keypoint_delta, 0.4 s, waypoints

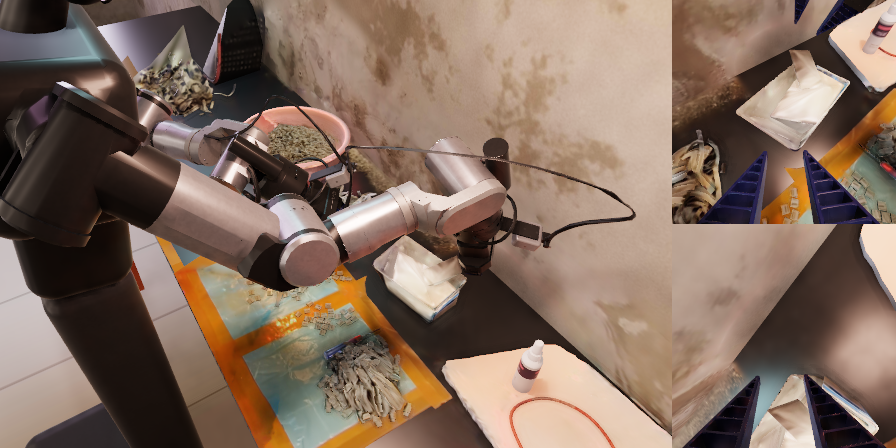R 275 716 660, 38 89 26, -25 36 -90, 43. L 49 716 737, 83 55 -12, -13 -3 -99, 36. Camera 839, 0 68 73, 100 0 0

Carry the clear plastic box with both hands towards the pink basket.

R503503502498502496498499504 L503503492502499501502499492
